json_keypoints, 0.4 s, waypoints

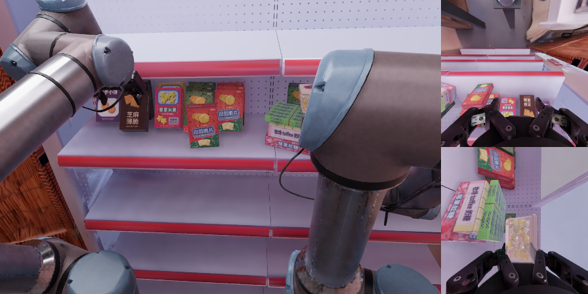R 489 -214 157, 100 -3 -8, 8 -1 100, 55. L 377 333 206, 48 -1 -88, 2 100 -1, 87. Camera -344 -3 540, 83 10 -54, 9 -99 -4
{"right": {"points": [369.5, -210.1, 166.4, 486.0, -213.8, 119.1, 492.0, -214.8, 194.2]}, "left": {"points": [320.1, 334.2, 311.7, 378.3, 386.2, 205.9, 376.6, 278.8, 206.7]}}

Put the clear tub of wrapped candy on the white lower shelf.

{"right": {"points": [259.5, -96.5, 161.2, 374.0, -77.6, 125.8, 379.1, -76.2, 160.9]}}
